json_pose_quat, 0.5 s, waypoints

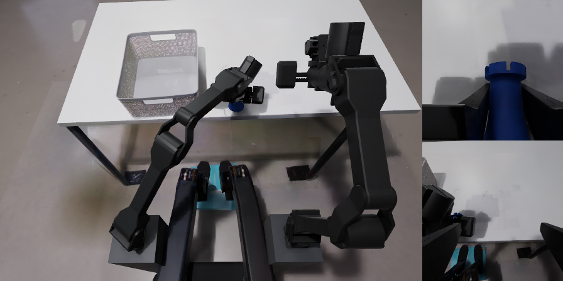R 352 -247 275, 78 2 -62, 1 -100 -2, 86. L 489 -90 19, 55 -9 -83, -13 -99 2, 26. Camera -130 -9 748, 51 2 -86, 0 -100 -2
{"right": {"position": [0.352, -0.247, 0.275], "rotation": [0.009, -0.901, 0.000, -0.433], "gripper": 0.086}, "left": {"position": [0.489, -0.090, 0.019], "rotation": [0.028, 0.955, -0.062, 0.289], "gripper": 0.026}}

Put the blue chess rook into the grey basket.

{"right": {"position": [0.352, -0.247, 0.276], "rotation": [0.009, -0.901, 0.001, -0.434]}, "left": {"position": [0.477, -0.084, 0.046], "rotation": [0.028, 0.955, -0.070, 0.285], "gripper": 0.000}}
